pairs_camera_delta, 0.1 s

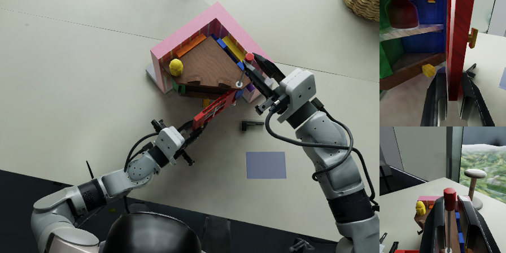R 103 -108 680, -64 -75 17, 77 -62 15, 14. L 28 -8 886, 77 -61 16, 63 75 -17, 9. Camera 936, 0 -25 -97

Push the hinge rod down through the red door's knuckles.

R: position x=+0 y=+1 z=+3 rotation rx=-1.1 ry=+0.3 rz=+0.1 grip=-14 | L: position x=+0 y=+0 z=+0 rotation rx=+0.0 ry=-0.1 rz=+0.0 grip=-9
